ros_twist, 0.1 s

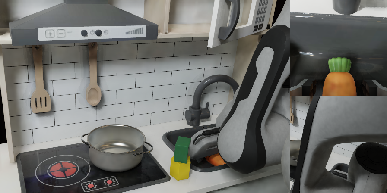R 449 -121 22, 47 4 -88, 7 -100 0, 61. Camera -112 347 460, 83 -40 -38, -41 -91 6

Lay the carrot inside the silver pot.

twist: {linear: {x: 0.004, y: 0.001, z: -0.007}, angular: {x: 0.00, y: 0.00, z: 0.00}}
gripper: {position: 0.056}
